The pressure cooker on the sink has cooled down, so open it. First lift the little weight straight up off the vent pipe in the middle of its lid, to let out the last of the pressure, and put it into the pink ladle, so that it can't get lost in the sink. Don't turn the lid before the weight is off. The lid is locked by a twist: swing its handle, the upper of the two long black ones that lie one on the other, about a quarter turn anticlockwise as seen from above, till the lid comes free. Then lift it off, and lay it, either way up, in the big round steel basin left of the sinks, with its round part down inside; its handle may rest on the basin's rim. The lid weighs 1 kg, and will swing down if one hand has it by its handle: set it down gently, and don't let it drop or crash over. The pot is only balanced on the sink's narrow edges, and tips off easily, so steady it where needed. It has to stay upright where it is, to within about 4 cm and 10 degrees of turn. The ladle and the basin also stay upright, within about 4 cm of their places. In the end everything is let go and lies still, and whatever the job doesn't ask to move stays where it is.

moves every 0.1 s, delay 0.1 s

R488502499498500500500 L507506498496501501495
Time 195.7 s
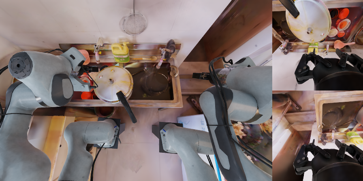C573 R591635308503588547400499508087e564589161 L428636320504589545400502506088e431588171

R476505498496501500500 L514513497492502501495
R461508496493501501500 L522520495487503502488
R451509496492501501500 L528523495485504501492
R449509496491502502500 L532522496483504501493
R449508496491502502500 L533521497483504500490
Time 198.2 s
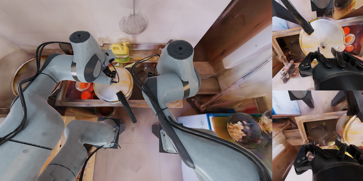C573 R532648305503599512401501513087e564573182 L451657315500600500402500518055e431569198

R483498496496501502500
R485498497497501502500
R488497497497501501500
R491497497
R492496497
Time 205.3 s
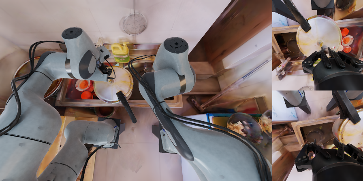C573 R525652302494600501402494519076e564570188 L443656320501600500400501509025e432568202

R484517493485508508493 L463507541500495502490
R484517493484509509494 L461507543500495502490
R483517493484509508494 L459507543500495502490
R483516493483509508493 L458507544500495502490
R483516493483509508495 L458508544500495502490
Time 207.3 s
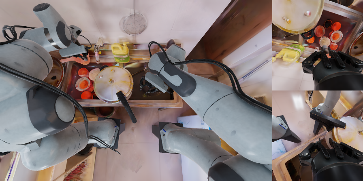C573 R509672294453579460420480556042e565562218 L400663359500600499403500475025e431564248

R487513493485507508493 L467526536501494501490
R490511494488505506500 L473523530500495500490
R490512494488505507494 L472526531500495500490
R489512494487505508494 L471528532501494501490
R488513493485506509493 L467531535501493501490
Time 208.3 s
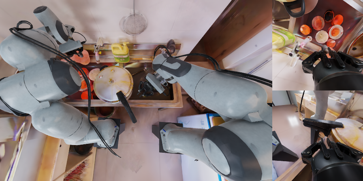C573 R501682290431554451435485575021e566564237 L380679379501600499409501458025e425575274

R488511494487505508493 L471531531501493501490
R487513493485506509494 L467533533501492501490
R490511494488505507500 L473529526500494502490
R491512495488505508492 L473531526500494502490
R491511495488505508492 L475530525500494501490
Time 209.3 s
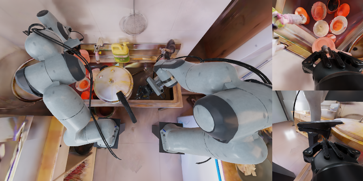C573 R495691286419531451446494584007e566569255 L365692394500600501416500445025e418590291

R492505499492503505492 L495512505
R492505498491503505494 L497510502
R492507497491503506500 L498510501
R492507498491503506500 L498511500
R492507498492503506500 L498510500
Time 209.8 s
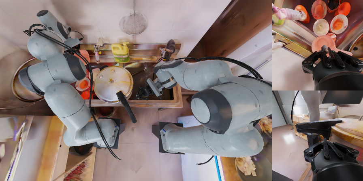C573 R493692285416525452450496586000e566572259 L365693395500600500417500445025e418593292

R492507499492503505500 L498508500
R494504501494502504500 L499504500
R495501502495501503500
R496499502496500503500
R496498502497500502500 L500498500
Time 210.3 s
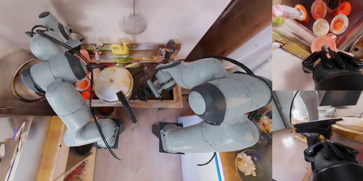C573 R492695284414520453452499588000e566574264 L364695395500600499417500445025e417594294

R497498502497500502500
R497499502497500502500
R497499501
R498500501
hold
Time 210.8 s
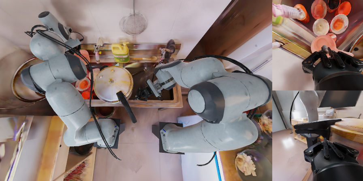C573 R492694285414518453452499588000e567575265 L364695395500600499417500445025e417594294

hold
hold
hold
hold
hold
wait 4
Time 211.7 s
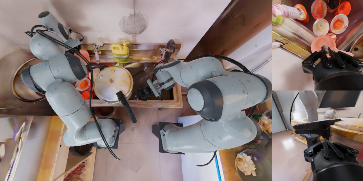C573 R491694285413517453452500588000e567576266 L364695395500600499417500445025e417594294

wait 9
R500501499
R493503494 L497511504
R485505489 L495522508
R473507483 L493536511
R465511478 L490548515
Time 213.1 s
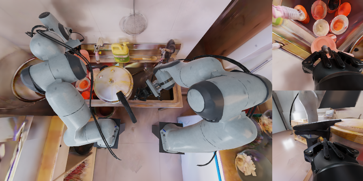C573 R489694284413516453452501588000e566575266 L364697394501600499417500444025e417595294

R470511481 L490543516
R480510486 L490545517
R490509494 L490543517
R496508499 L491534516
R497508499 L492532515
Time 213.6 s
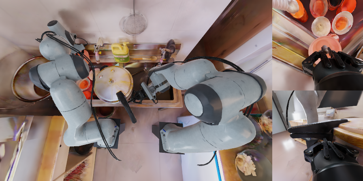C573 R481695279414517452452502588000e563575265 L363711395500600498417499444025e416602298

R497508499 L493530514
R497508499 L494528513
R497507498 L494526512
R497505498 L495522512
R498503498 L495519512
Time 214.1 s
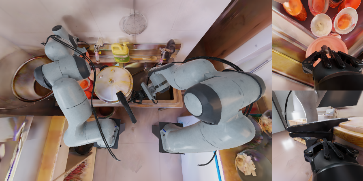C573 R481696280413517453453501588000e563576266 L363720396500600497417499444025e415606301

R498502498 L495517512
R498501498 L495516512
R498500498 L495517512
R498500499 L496516511
R498499499 L496516511
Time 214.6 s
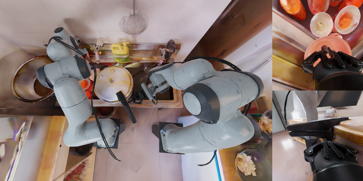C573 R481697279413517453453500588000e563576266 L363724396500600497417498444025e415608302

R498499499 L496513511
R498499499 L496510511
R498499499 L495508511
R498499499 L495507511
R498499499 L496508511
R498499499 L496508510
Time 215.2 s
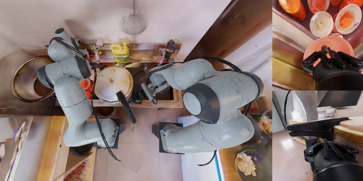C573 R481697279413517453453500588000e563576266 L363725396500600498417499444025e414610302

R498499499 L496508509
R498499499 L497506506
R498499499 L498503504
R498499499 L500500502
R498499499
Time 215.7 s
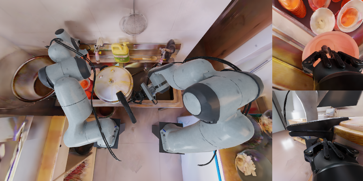C573 R481697279413517453453500588000e563576266 L361727399500600500417500445025e413612303

R498499499
R498499499 L501499498
R498499499 L501499498
R498499499 L501499498
R498499499 L501499498
R498499499 L501499498
R498499499 L501499498
R498499499 L501499498
R498499499 L501499498
R498499499 L501499498
R498499499 L501499498
R498499499 L501499498
R498499499 L501499498
R498499499 L501499498
R498499499 L501499498500500500517
R498499499 L501499498500500500517
R498499499 L501499498500500500517
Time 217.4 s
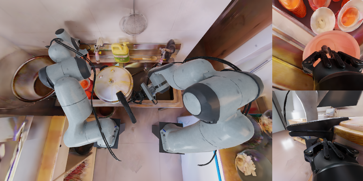C573 R481697279413517453453500588000e563576266 L362727399501600500417500445028e413613303

R498499499 L500499498500500501511
R498499499
R498499499
R498499499
R498499499 L498501501
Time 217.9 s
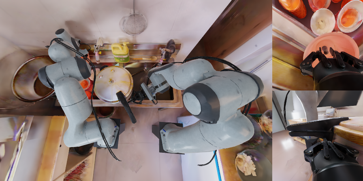C573 R481697279413517453453500588000e563576266 L362727399501600499417500445042e413612303

R498499499 L498501501
R498499499 L499501501
R498499499
R498499499
R498499499 L499488501
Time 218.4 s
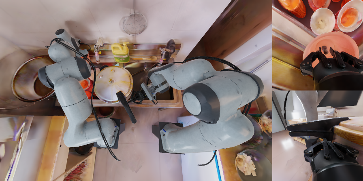C573 R481697279413517453453500588000e563576266 L362727399500600500417500445042e413611303

R498499499 L499475500
R498499499 L499454500
R498499499 L501437498
R498499499 L502424495
R498499499 L503417493
R498499499 L503416492497499499500
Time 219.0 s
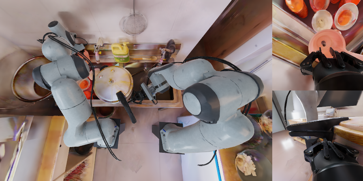C573 R481697279413517453453500588000e563576266 L361706401499600502416501445042e415603298

R498499499 L503417492497499499500
R498499499 L506420490497498499500
R498499499 L509422487497498500500
R498499499 L520431477496498500500
R498499499 L530438467496499500500
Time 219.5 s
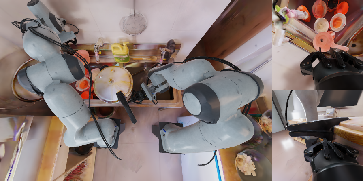C573 R481697279413517453453500588000e563576266 L364675398501600502416502446042e418590290

R498499499 L536457461496499500505
R498499499 L539473456496499499505
R498499499 L539485453496498499500
R498499499 L530493461497498500500
R498499499 L528496463498498500500
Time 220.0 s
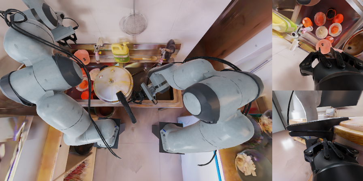C573 R481697279413517453453500588000e563576266 L375664387502600499416501446047e423579279

R498499499 L528497464
R498499499 L531498463499498501500
R498499499 L526497469
R498499499 L527495469
R498499499 L528495468500499502500
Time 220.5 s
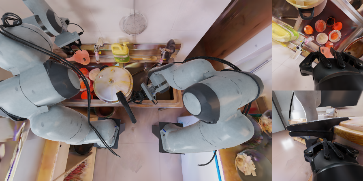C573 R481697279413517453453500588000e563576266 L386664373504600496416501446047e427571266

R498499499 L531495466
R498499499 L526494472500499501500
R498499499 L527493472500499501507
R498499499 L527493471500498502507
R498499499 L529493468500498502505
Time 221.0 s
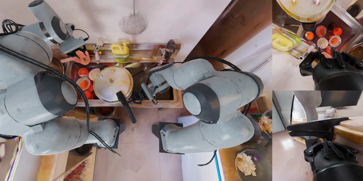C573 R481697279413517453453500588000e563576266 L396664362505600495415501447052e429566255

R498499499 L524493475
R498499499 L525492474
R498499499 L526492473
R498499499 L529492470501499502500
R498499499 L523492476
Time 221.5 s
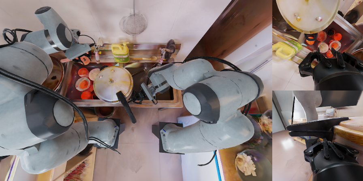C573 R481697279413517453453500588000e563576266 L407664350506600493415501447054e431563244

R498499499 L524491475
R498499499 L524491474501498502500
R498499499 L528491471501498502500
R498499499 L523491477501498503500
R498499499 L524490476501498503506
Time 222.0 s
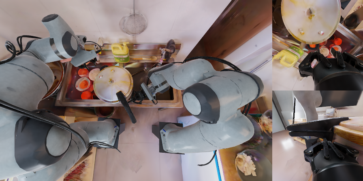C573 R481697279413517453453500588000e563576266 L418665339507599492415501447054e432562231

R498499499 L525489474501498503507
R498499499 L528489471501498502505
R498499499 L522489476
R498499499 L524488474
R498499499 L526488472500498501500
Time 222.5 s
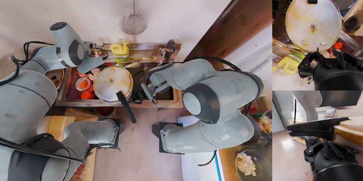C573 R481697279413517453453500588000e563576266 L428665328506599491415501448061e433563219

R498499499 L530488469
R498499499 L526487475
R498499499 L528487474500498500505
R498499499 L531486473500498500505
R498499499 L534487470
